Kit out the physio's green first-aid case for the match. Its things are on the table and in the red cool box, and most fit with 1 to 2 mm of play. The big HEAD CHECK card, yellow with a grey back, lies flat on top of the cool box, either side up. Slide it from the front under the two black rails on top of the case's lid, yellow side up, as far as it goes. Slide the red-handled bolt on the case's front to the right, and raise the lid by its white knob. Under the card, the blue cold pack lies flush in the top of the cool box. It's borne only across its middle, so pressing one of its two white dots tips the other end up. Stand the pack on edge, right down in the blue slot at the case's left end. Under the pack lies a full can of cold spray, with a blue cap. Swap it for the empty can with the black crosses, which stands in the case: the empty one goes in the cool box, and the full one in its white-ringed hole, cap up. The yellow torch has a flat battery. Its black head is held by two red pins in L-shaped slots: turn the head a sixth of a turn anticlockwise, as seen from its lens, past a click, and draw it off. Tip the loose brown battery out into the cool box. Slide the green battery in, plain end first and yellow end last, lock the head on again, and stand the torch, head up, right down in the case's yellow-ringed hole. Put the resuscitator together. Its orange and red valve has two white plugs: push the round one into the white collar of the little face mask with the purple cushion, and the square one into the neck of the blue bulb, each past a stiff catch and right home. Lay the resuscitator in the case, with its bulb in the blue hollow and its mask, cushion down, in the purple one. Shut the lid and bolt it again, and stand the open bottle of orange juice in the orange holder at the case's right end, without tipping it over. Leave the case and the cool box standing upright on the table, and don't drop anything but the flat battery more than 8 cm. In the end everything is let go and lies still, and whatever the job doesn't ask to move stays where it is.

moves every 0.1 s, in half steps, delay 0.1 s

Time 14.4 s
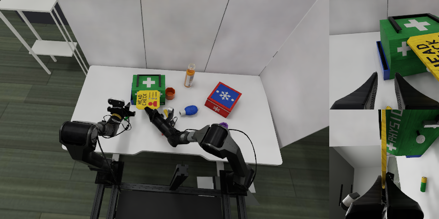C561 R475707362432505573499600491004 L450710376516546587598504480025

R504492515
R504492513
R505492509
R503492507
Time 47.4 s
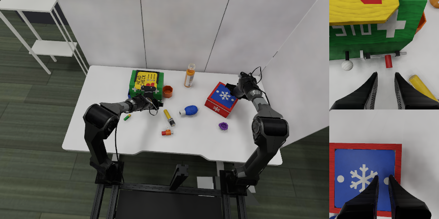C561 R601712385512594533581510442014 L484724385517586548598492480025

L430490534507482521500
L464504527506490511500
L485516522503494505500
L497526518
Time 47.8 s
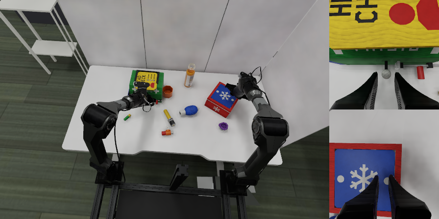C561 R601712385512594533581510442014 L472722390503585552599503489025

L503528519
L506518513
L505508507
L504502503
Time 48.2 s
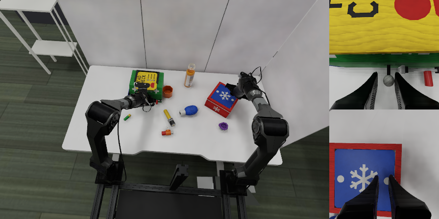C561 R601712385512594533581510442014 L472727392501586552599505490025

L504500503
L504500503
L506500501
L504500501
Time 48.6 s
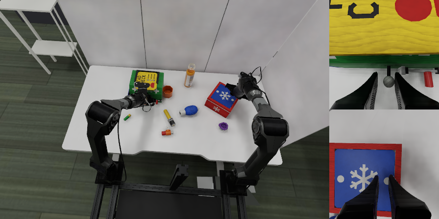C561 R601712385512594533581510442014 L472726392501585552599504490025

hold
hold
hold
hold
